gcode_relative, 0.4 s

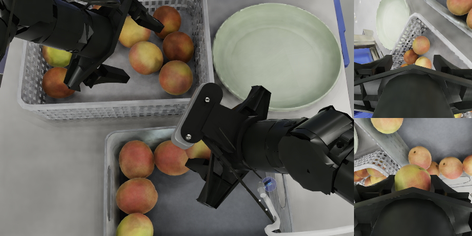R 282 -25 124, 38 46 -80, -88 44 -17, 50. L 422 74 144, 29 -57 -77, -54 57 -62, 78. Camera 3 1 726, 47 2 -88, 1 -100 -2

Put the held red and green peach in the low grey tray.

T1 G91 G1 X-11.8 Y-3.6 Z-10.5 A-8.7 B-1.8 C-8.9 S46.0
T2 G91 G1 X20.8 Y3.9 Z-22.9 A6.4 B6.6 C12.3 S79.5
